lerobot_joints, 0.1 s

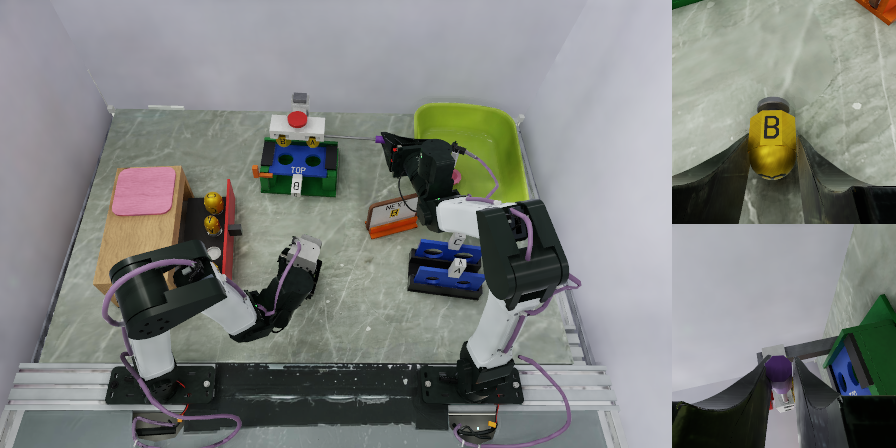R joints 15 105 52 40 3 93, 500 -149 180, 96 20 -21, -22 1 -98, 16. L joints -63 104 25 51 -39 -14, 260 31 28, 88 -31 -36, -35 -93 -7, 36. Camera -178 0 946, 51 -3 -86, -1 -100 4
{"right_j1.pos": 14.7, "right_j2.pos": 105.1, "right_j3.pos": 52.3, "right_j4.pos": 39.8, "right_j5.pos": 2.5, "right_j6.pos": 93.5, "right_grip.pos": 18, "left_j1.pos": -62.6, "left_j2.pos": 104.4, "left_j3.pos": 25.5, "left_j4.pos": 51.4, "left_j5.pos": -39.5, "left_j6.pos": -14.2, "left_grip.pos": 39}

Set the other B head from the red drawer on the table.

{"right_j1.pos": 14.7, "right_j2.pos": 105.1, "right_j3.pos": 52.3, "right_j4.pos": 39.8, "right_j5.pos": 2.5, "right_j6.pos": 93.5, "right_grip.pos": 10, "left_j1.pos": -63.0, "left_j2.pos": 110.8, "left_j3.pos": 24.4, "left_j4.pos": 70.2, "left_j5.pos": -43.9, "left_j6.pos": -10.8, "left_grip.pos": 0}
